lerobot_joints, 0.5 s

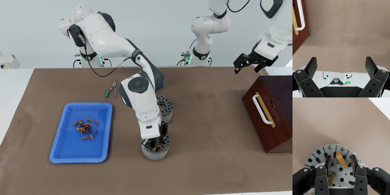R joints 24 51 7 -55 2 125 -18, 746 15 118, 22 26 -94, 70 -71 -3, 41. L joints -2 -1 -3 -94 -1 86 -4, 518 393 330, -14 0 -99, 4 -100 0, 88. Camera 1037 -77 865, -59 5 -80, 5 100 3
{"right_j1.pos": 23.6, "right_j2.pos": 51.0, "right_j3.pos": 6.6, "right_j4.pos": -55.0, "right_j5.pos": 2.1, "right_j6.pos": 125.4, "right_j7.pos": -17.6, "right_grip.pos": 47, "left_j1.pos": -2.5, "left_j2.pos": -1.0, "left_j3.pos": -3.3, "left_j4.pos": -94.0, "left_j5.pos": -0.8, "left_j6.pos": 85.7, "left_j7.pos": -4.3, "left_grip.pos": 100}

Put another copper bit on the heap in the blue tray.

{"right_j1.pos": 24.3, "right_j2.pos": 52.7, "right_j3.pos": 6.3, "right_j4.pos": -52.9, "right_j5.pos": 0.1, "right_j6.pos": 125.5, "right_j7.pos": -15.7, "right_grip.pos": 47, "left_j1.pos": -2.5, "left_j2.pos": -1.0, "left_j3.pos": -3.3, "left_j4.pos": -94.0, "left_j5.pos": -0.8, "left_j6.pos": 85.7, "left_j7.pos": -4.3, "left_grip.pos": 100}
